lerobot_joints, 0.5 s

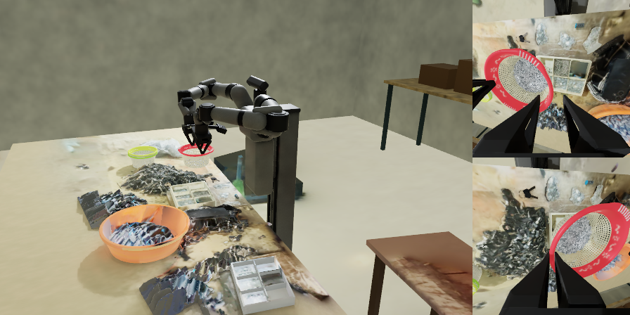R joints -60 73 -43 -137 -1 -38 -82, 341 -73 219, -1 22 -98, 2 98 22, 8. L joints -67 76 -47 -134 4 -42 -80, 337 85 240, -3 -23 -97, -2 97 -23, 39. Torso joints 600. Base. Camera 763 1767 834, -31 -89 -34, -94 33 0
{"right_j1.pos": -60.0, "right_j2.pos": 73.3, "right_j3.pos": -43.4, "right_j4.pos": -137.3, "right_j5.pos": -0.5, "right_j6.pos": -37.6, "right_j7.pos": -81.5, "right_grip.pos": 9, "left_j1.pos": -66.8, "left_j2.pos": 75.7, "left_j3.pos": -47.2, "left_j4.pos": -133.8, "left_j5.pos": 3.9, "left_j6.pos": -41.9, "left_j7.pos": -80.4, "left_grip.pos": 44, "t1.pos": 600.0, "forward.pos": 0.0, "left.pos": 0.0, "turn_left.pos": 0.0}

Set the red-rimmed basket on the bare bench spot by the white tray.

{"right_j1.pos": -60.0, "right_j2.pos": 73.3, "right_j3.pos": -43.4, "right_j4.pos": -137.3, "right_j5.pos": -0.5, "right_j6.pos": -37.6, "right_j7.pos": -81.5, "right_grip.pos": 0, "left_j1.pos": -66.9, "left_j2.pos": 75.4, "left_j3.pos": -47.6, "left_j4.pos": -134.1, "left_j5.pos": 1.4, "left_j6.pos": -41.7, "left_j7.pos": -78.9, "left_grip.pos": 44, "t1.pos": 600.0, "forward.pos": 0.0, "left.pos": 0.0, "turn_left.pos": 0.0}
